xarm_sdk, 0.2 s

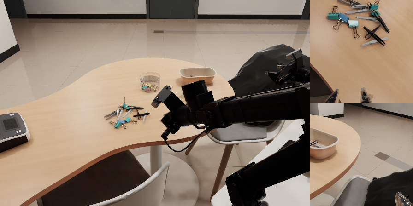R 248 -315 132, 99 -9 -13, -8 -99 6, 88. L 329 270 107, 83 -1 -55, 19 -94 29, 21. Camera -119 709 565, 63 -56 -53, -66 -75 0
right.set_servo_cartesian([248.1, -314.6, 132.3, 155.6, -81.7, 19.3])
right.set_gripper_position(850)
left.set_servo_cartesian([328.9, 269.9, 107.4, 152.4, -51.3, 33.4])
left.set_gripper_position(207)

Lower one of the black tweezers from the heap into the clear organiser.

left.set_servo_cartesian([353.3, 263.2, 102.8, 152.3, -42.1, 38.3])
left.set_gripper_position(198)
